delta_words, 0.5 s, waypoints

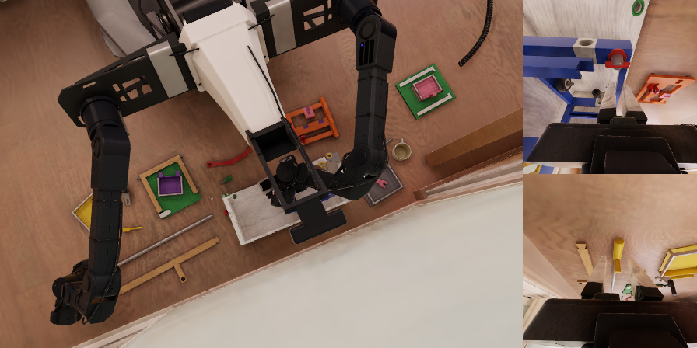R -482 1437 -97, 21 97 13, -47 -1 88, 33. L 113 1407 204, 22 97 10, -38 -1 93, 8. Camera 1494, 0 99 15, 100 0 0

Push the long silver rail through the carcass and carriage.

R right 0 tipaway 0 open 1 L right 4 down 21 near 5 tipaway 0 close 8
